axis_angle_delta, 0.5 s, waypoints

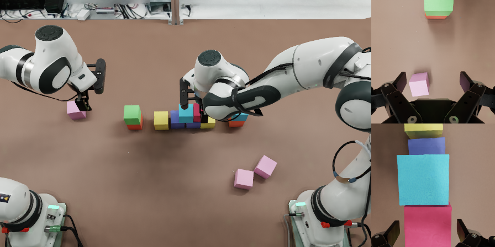R 381 -106 93, 0 0 -100, 100 1 0, 86. L 382 326 202, 0 0 -100, -100 -1 0, 88. Camera -147 -18 1094, 43 -2 -90, -2 -100 1

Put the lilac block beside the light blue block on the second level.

right position: -4.6 -5.6 6.5; rotation: -0.39 0.04 -0.92 8.5; gripper: 8.8
left position: 0.0 0.0 0.0; rotation: -0.09 0.92 -0.39 0.1; gripper: 8.8
